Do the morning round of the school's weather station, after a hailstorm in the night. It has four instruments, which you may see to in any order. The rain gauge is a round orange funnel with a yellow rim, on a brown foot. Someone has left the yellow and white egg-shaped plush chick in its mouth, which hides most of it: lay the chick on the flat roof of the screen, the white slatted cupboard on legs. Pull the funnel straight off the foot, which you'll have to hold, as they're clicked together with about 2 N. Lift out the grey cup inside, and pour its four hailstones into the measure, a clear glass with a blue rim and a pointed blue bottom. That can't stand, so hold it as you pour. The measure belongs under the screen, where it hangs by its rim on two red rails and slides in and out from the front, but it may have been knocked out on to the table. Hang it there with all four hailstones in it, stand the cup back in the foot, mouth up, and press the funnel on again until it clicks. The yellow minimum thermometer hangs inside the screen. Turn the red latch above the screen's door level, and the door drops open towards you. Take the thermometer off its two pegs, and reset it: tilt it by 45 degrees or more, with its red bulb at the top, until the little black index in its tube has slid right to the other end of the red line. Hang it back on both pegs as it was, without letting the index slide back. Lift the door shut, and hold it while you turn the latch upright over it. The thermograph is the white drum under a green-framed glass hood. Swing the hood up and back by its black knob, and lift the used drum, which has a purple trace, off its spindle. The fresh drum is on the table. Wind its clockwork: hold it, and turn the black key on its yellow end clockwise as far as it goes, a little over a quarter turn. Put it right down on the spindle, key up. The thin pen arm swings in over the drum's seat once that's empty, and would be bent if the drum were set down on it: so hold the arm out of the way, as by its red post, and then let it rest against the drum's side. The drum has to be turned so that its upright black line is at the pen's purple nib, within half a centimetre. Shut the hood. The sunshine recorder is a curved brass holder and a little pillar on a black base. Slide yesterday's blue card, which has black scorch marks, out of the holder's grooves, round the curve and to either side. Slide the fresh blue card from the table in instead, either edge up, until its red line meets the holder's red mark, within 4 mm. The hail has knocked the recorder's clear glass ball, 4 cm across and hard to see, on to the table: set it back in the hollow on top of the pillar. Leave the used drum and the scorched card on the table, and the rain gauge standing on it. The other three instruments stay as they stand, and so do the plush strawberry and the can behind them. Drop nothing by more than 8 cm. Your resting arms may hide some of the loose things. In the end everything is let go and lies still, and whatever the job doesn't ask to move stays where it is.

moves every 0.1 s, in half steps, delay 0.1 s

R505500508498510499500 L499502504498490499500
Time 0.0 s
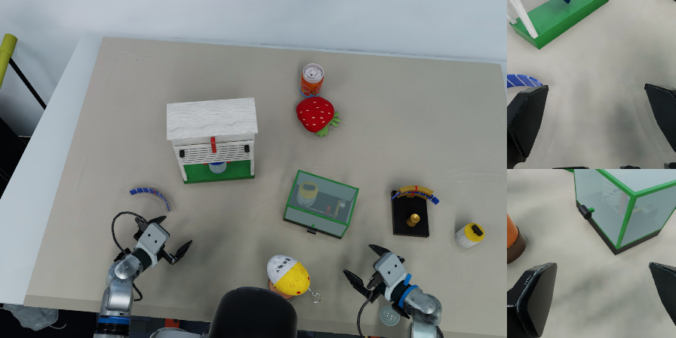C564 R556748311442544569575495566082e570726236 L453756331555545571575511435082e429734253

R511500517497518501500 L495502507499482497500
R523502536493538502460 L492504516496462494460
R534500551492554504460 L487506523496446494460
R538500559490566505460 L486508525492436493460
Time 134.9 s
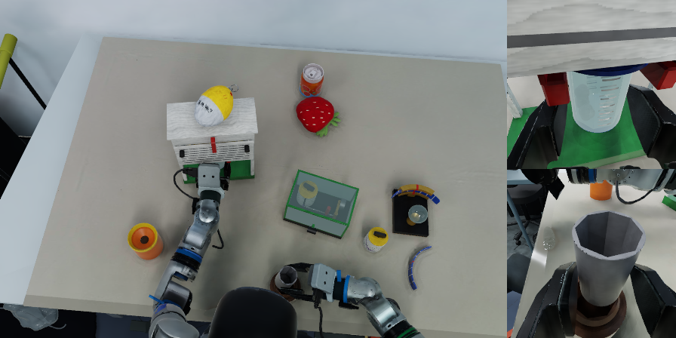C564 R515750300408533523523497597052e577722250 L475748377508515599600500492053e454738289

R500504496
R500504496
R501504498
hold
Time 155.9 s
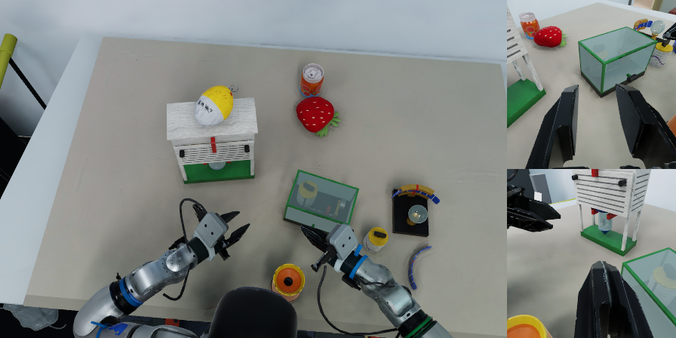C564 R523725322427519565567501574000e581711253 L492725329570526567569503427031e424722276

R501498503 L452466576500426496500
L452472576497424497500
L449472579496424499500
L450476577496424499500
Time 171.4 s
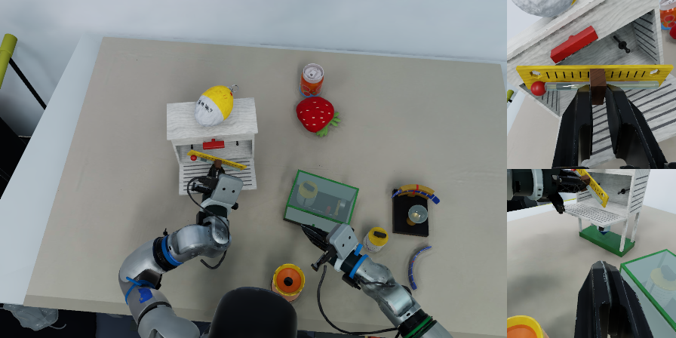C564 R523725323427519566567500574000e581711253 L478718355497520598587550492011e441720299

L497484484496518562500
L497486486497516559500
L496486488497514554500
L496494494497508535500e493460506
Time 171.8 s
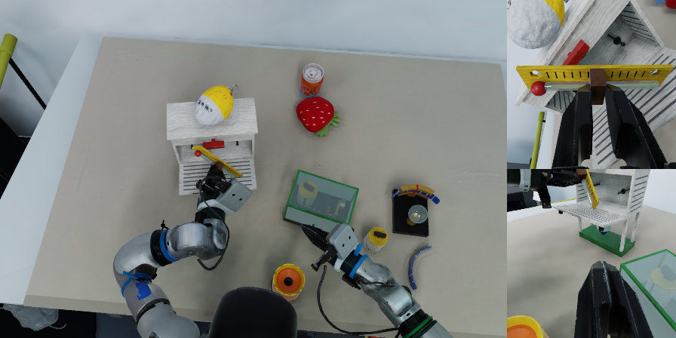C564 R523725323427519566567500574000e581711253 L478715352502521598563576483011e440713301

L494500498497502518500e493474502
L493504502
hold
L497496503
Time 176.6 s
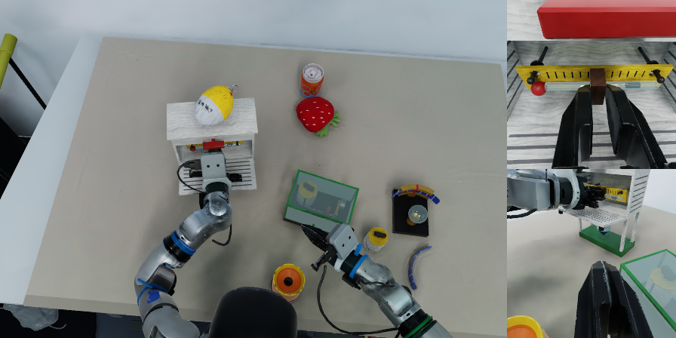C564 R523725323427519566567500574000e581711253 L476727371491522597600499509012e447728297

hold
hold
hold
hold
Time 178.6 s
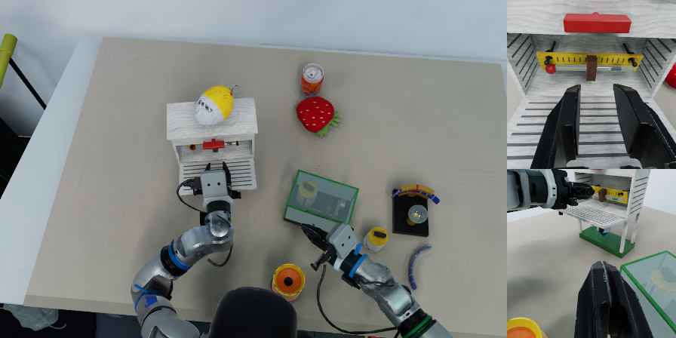C564 R522724323427518566567500574000e580713255 L477722358492522597599493509027e446731294

R412544557498498499500 L498478489508500433500
R388560571 L498478495508500428500e524538471
R392578571494498493500 L498478495508500426500e530538471
R393576573496498492500 L493478495508500428500
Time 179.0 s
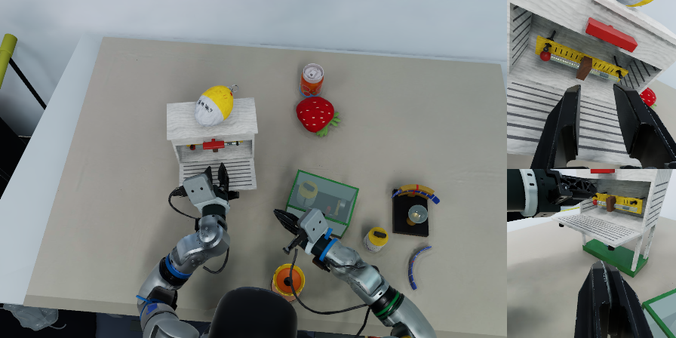C564 R506728333425514565566501575000e572725269 L477719356500520598588454510027e448736289

R393572575498498493500 L491478495509500431500
R408556570499498491500 L496482492510500429500
R420544564501498492500 L499482491508500428500
R446528546502498494500 L499482491508502428500
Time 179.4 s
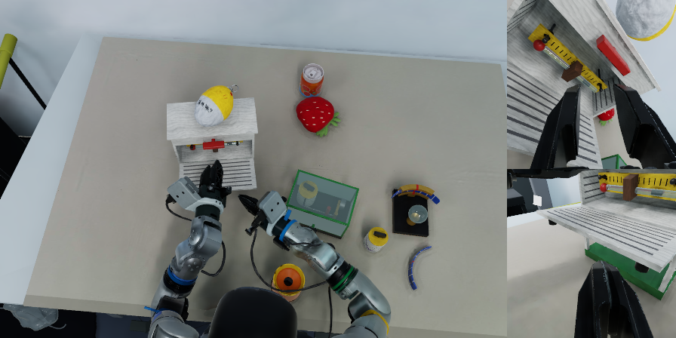C564 R488738346425516564565502576000e556732283 L476716355505514599561421508027e453741284

R461516530 L498482493507502430500
R482506515 L499484491509502431500
R486496503 L501484492508502433500
R490492498 L503488493507504447500
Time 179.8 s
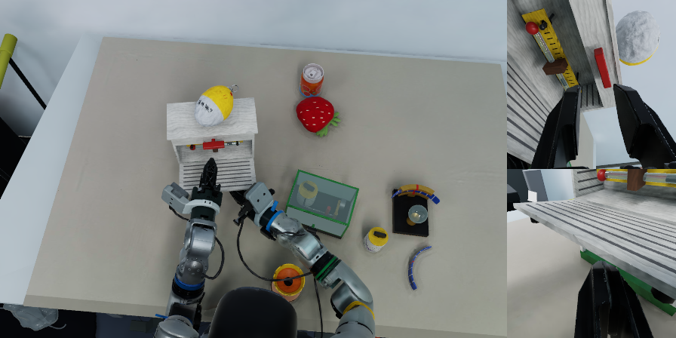C564 R484742352426518565566502575000e548732287 L475712355509506599522403504027e460744281

R491490496 L505490493504504461500
R489490496 L508496495503504482500
R489488496 L510500495501504492500
R491490496 L512500496
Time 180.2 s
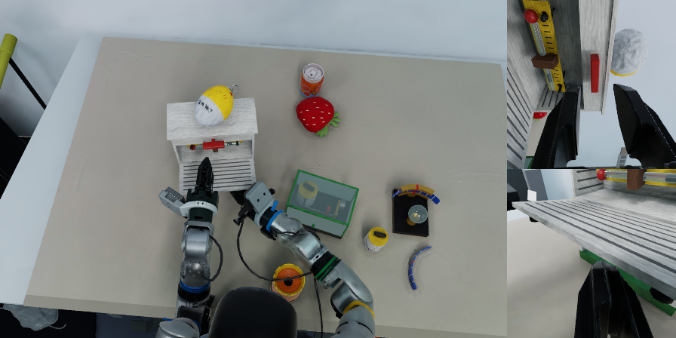C564 R483742352425517564565501576000e548731287 L474711354508502600501400502027e464745280

R493494497 L512502496
R496498499 L515502495
L515502495
L512502496
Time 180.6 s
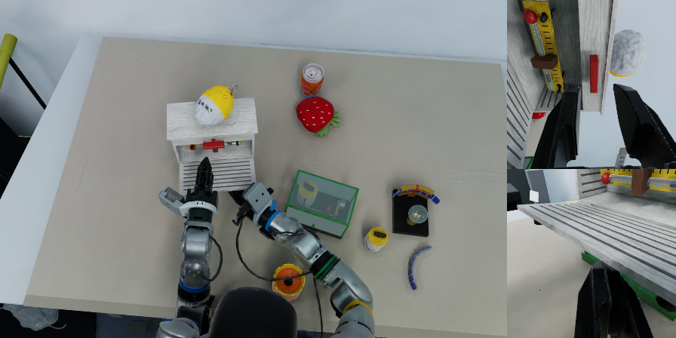C564 R483741352425517564565500576000e548731288 L474711354508501600500400502027e464745279

L507500498
L504500500
hold
hold
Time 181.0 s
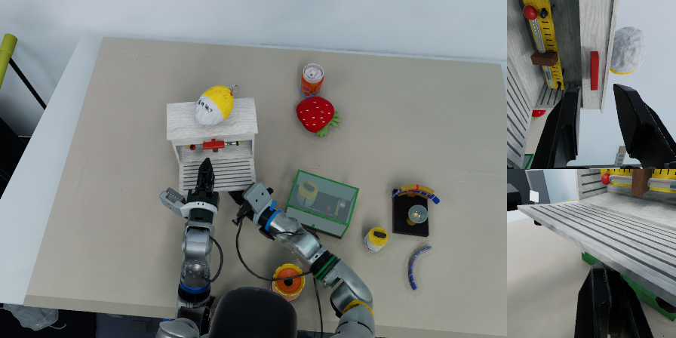C564 R483741352425517564565500576000e548731288 L474711354509501600500400502027e465745279

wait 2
R502492501498504499500
R506482502497506501500
R507466511497506503500
R508452524498504506500
R518450539500504504500
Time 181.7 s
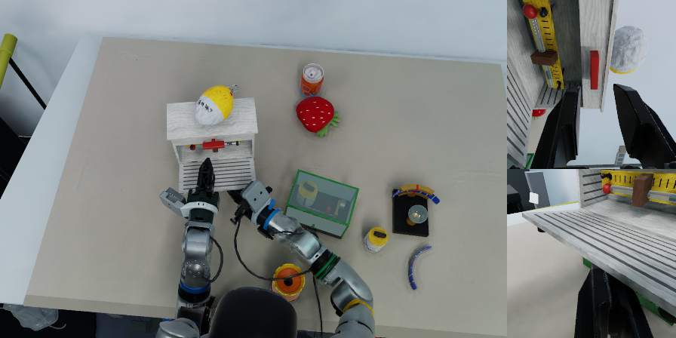C564 R482737352425516564565500576000e548730289 L475711354510501600500400502027e465745279

R527456547500502504500
R540468552500504506500
R548472554500504506500
R552484556499510504500
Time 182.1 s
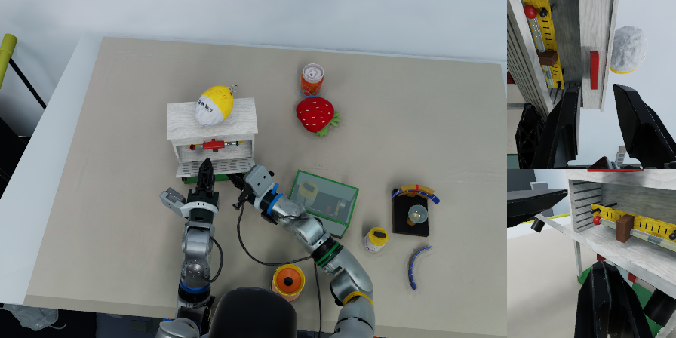C564 R484729358424513563564499577000e548725293 L475711354510501600500400502027e465745279

R532484540499504504500
R519486529
R513490522
R510494512
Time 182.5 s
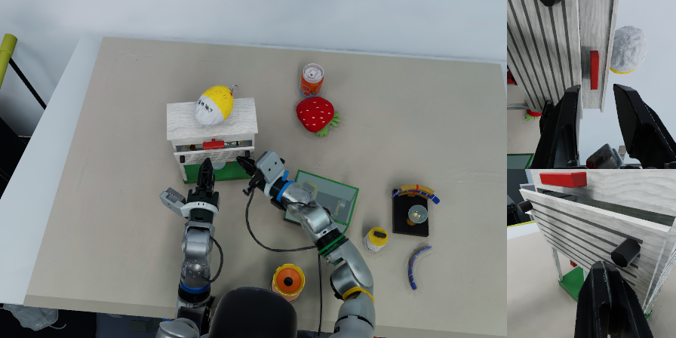C564 R489727364425513565566499576000e547722295 L475711354510501600500400502027e465745279

R508496507
R505496504
R505496504
R505496504
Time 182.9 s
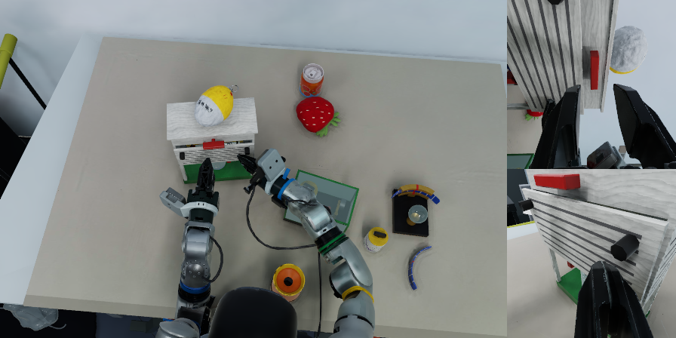C564 R489727365425513565566499575000e547722295 L475711354510501600500400502027e465745279

R507496505
R505498504
R503498503
hold
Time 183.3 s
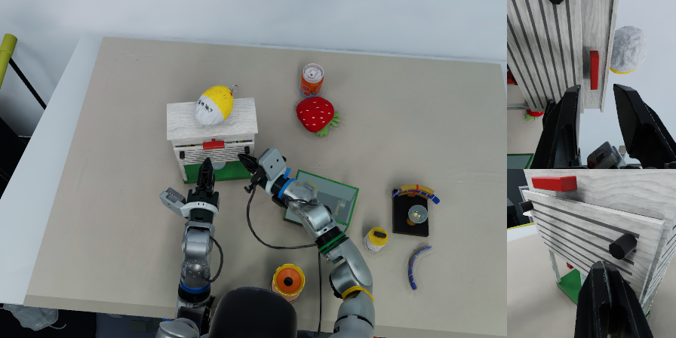C564 R490726366425512566566501575000e547722295 L475711354510501600500400502027e465745279

hold
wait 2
R501500503 L502500505
R500500504 L507500511500502500500
R500500504 L509502527
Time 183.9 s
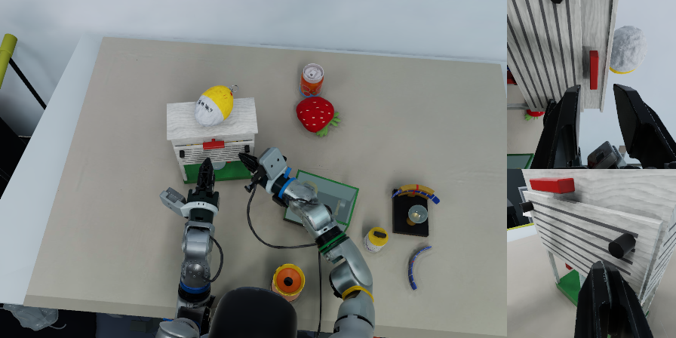C564 R490726366426512566566501575000e547722295 L475710354510501600500400501027e465745280

L513504539500504500500
L513504545
L510506547
L507504537
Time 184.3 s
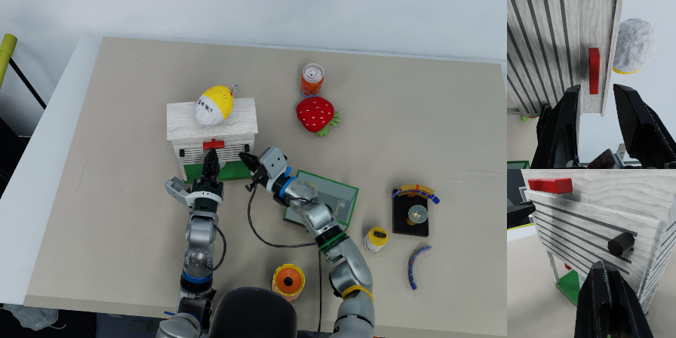C564 R490726366425512565566501575000e547721296 L478710360512501599500400501027e465743283

L502506529
L499504515498502499481
L497500507500502500481
L499498504500500500489
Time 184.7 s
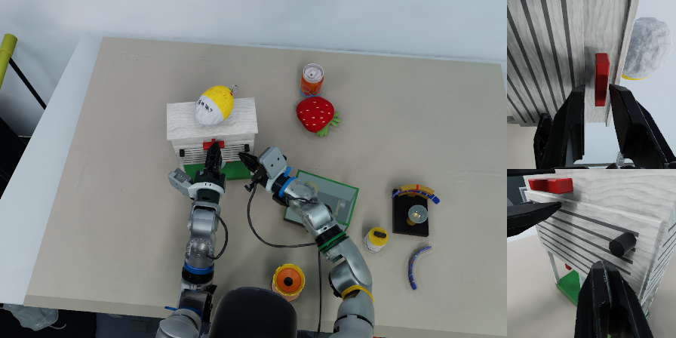C564 R490726366425512565566501575000e547721296 L478711364513502599500400501014e466742286

hold
hold
hold
hold
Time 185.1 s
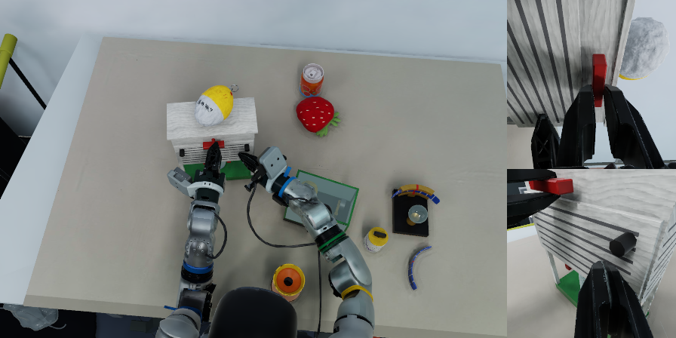C564 R490726366425512565566501575000e547721296 L478711365513501599500400501009e465742286

hold
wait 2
L500502500498500510500
L500502500499500519500
L500502500496500544500
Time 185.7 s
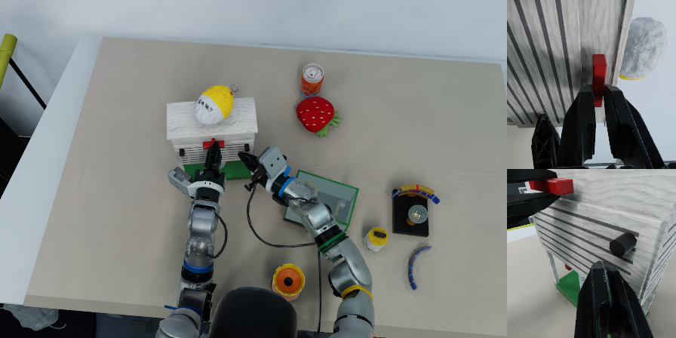C564 R490726366425512566566501575000e546721296 L478711365513502599502400501009e465741287

L498502499495500560500
L498502499493500574500
L499502497495500577500
L499502497494500579500
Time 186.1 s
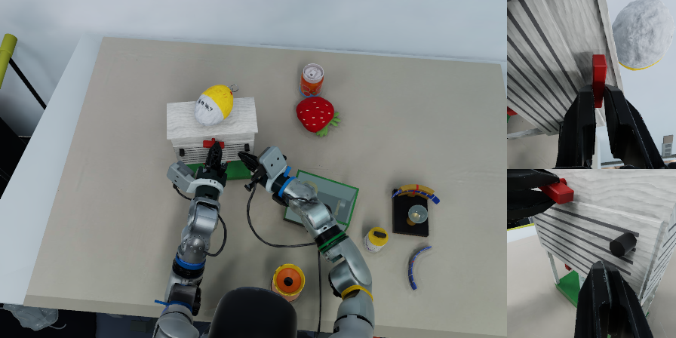C564 R490726366425512566566501575000e546721296 L478711365512510599537407505009e458739290

L498500499494502579500
L496500499495502577500
L496498499496502578500
L496498499496500578500
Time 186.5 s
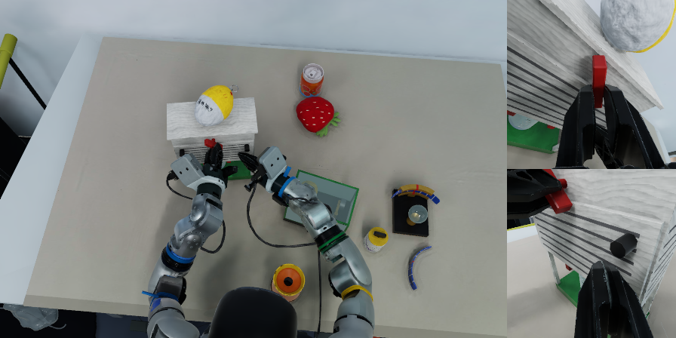C564 R490726366425512565566501575000e546721296 L478712365506518598576435507009e451733294

L496496499496500578500
L496496499497502576500
L496496499495502575500
L498496499497502559500
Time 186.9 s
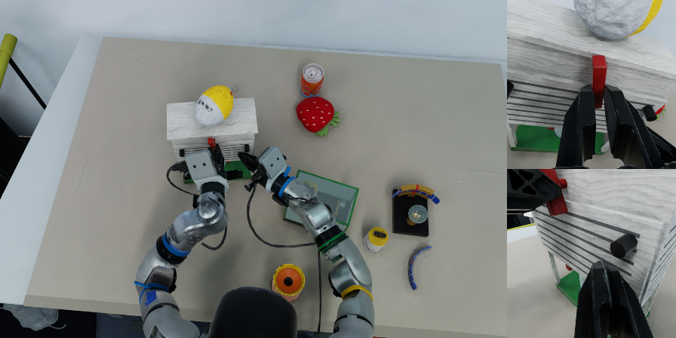C564 R489726366425512565566501575000e546721296 L477713365497522597597477508009e447726298

L498496499497502542500
L500496500499502519500
L500494500501502509500
L500494500
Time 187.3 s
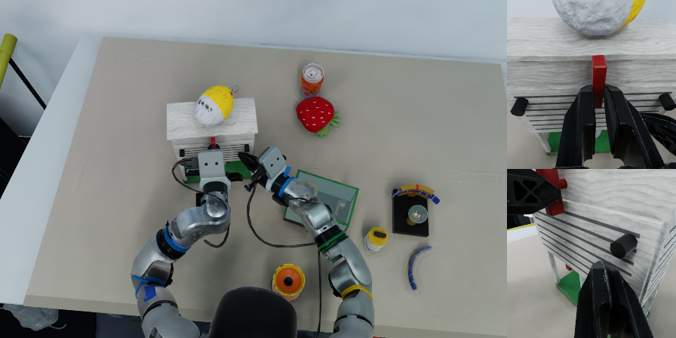C564 R489726366425512565566501575000e546721296 L476713365492522597600500508009e446722300

L500494500
L500494500
L500494500
L500494500
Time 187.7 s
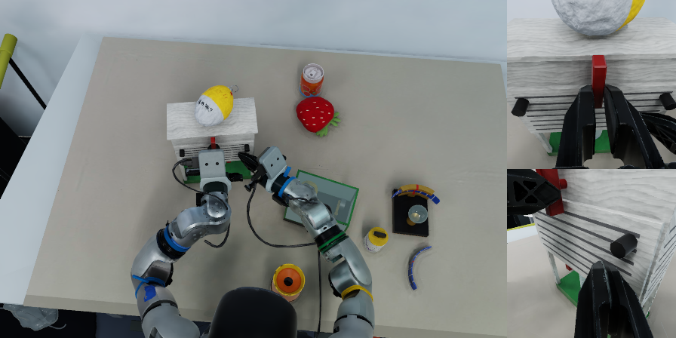C564 R489726366425512565566501575000e546721296 L476713365492522597600501508009e446722300

L500494500
L500494500
L500494500
L500494500
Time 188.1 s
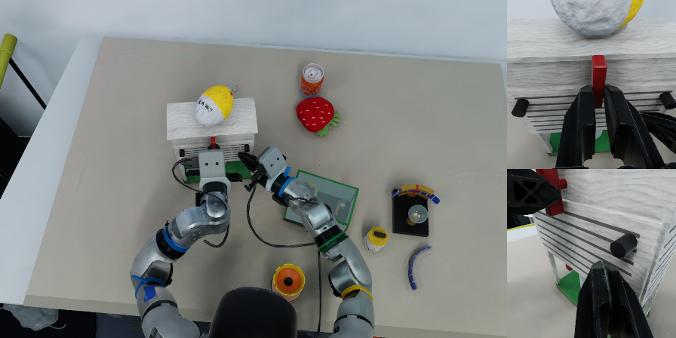C564 R489726366425512565566501575000e546721296 L476713365493522597600502507009e446722300

L500494500
L500496500
L500496500501500498517
L500496500501500498517
L497502501499498502511
L496506500
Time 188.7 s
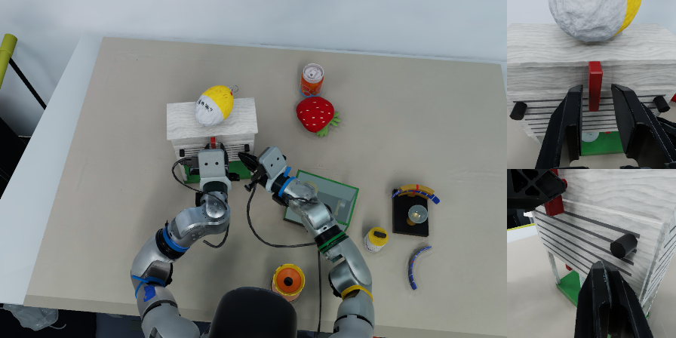C564 R489726366425512565566501575000e546721296 L477711364494521598600500506024e446722300

L497506501
L497506501
L497504501
hold
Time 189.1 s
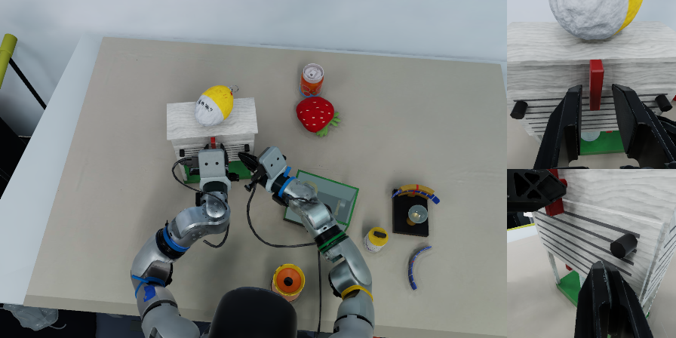C564 R489726366425512565566501575000e547721295 L477712364494522597600500506025e446722300

hold
R516498487 L501498481
R529496473 L504492461
R539494459499498502536 L508488443499502497511
R528488449499492504536 L509486437499502497511
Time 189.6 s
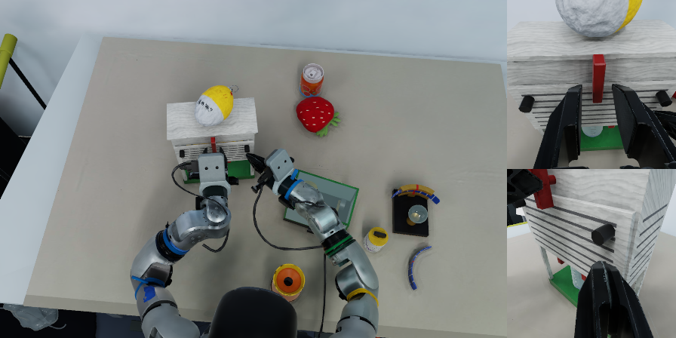C564 R495726365428513568569499573004e551723293 L476711361492521597600502508027e446722300

R517488460499492504527 L507492452499502497507
R507490471499494504508 L506496466
R496494483499494504500 L504500484
R495498490 L504502491
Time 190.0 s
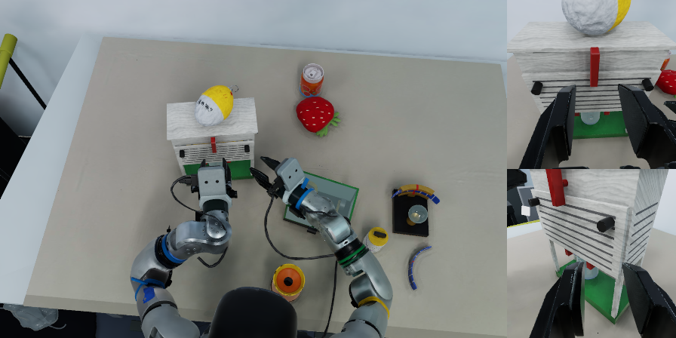C564 R499725359427512567568500574035e557724290 L477709354492521598600501508035e445722300

R494500493 L506504496e503504499
R496500494 L506504496e511514498
R496500494 L505504498e520522499
R496500494 Le518522498
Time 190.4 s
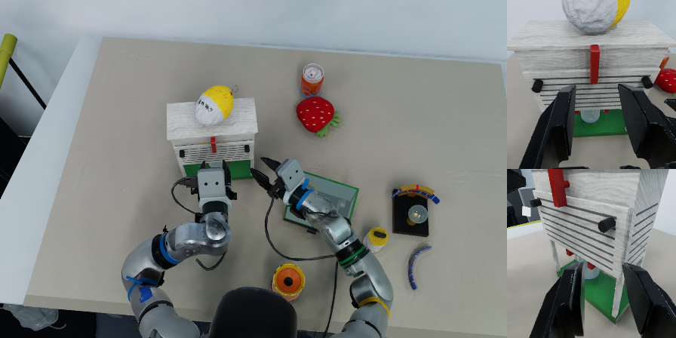C564 R499725359426511567567500574035e557724289 L477709353493521597600501507035e442720299

R497502497 Le518522498
Le518522498
Le518522498
Le518522498
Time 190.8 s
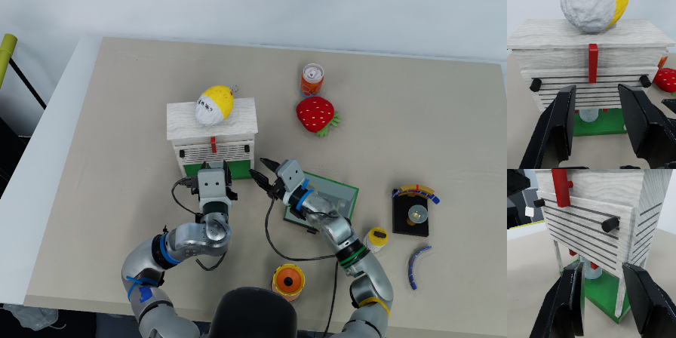C564 R499725359426511566566501575035e557724289 L477709353493521597600500507035e442720299

Le518522498
Le520522499
Le520522499
Le520522499
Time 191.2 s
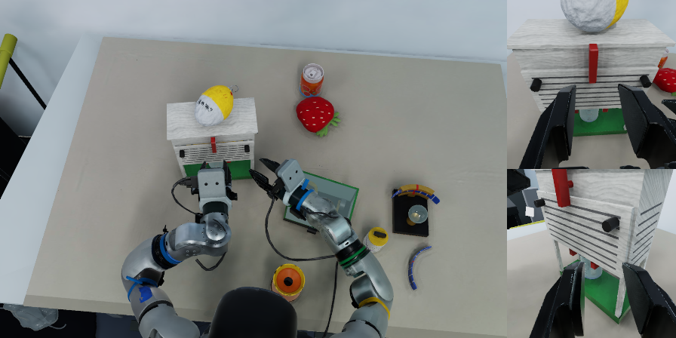C564 R499725359426511566566501575035e557724289 L477709353493521597600500507035e442720299

Le520522499
Le520522499
Le520522499
Le520522499
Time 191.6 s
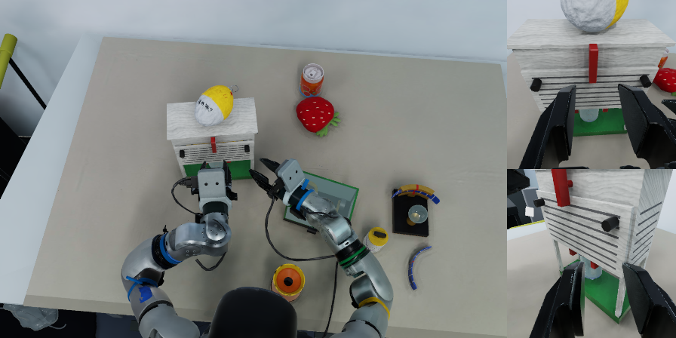C564 R499725359426512566566501575035e557724289 L477709353493521597600500507035e442720299

Le520522499
Le520522499
Le520522499
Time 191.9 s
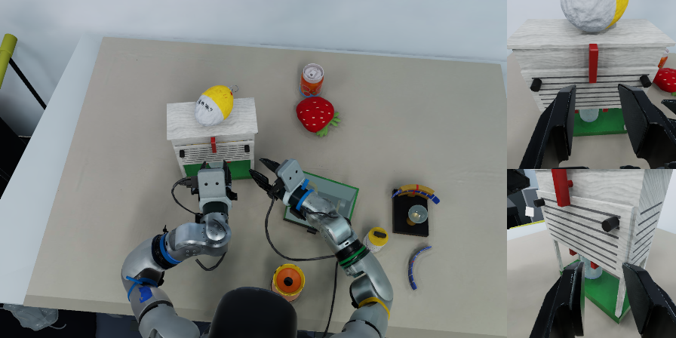C564 R499725359426512566566501575035e557724289 L477709353493521597600500507035e442720299

done
